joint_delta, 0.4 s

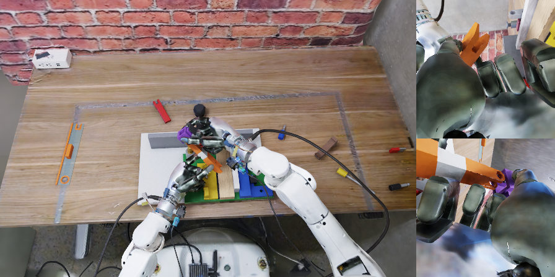R joints -51 -30 -22 -131 30 -45 1, 491 67 257, 10 99 8, -89 5 46, 30, tips 41 -141 240, 42 -183 241, 32 -140 150, 53 -143 142, 67 -149 120. L joints 78 18 20 -105 -28 -9 -9, 439 -8 172, 23 -87 44, 88 -1 -48, 27, tips -6 148 237, -7 189 237, 4 149 142, 22 154 132, 41 162 118. Camera 0 22 1123, 48 -2 -88, -5 -100 0

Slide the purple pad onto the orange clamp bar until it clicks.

R507504496496504485499470t500501500i500500500 L499500497501499500502473t500499500i500500500r500500500
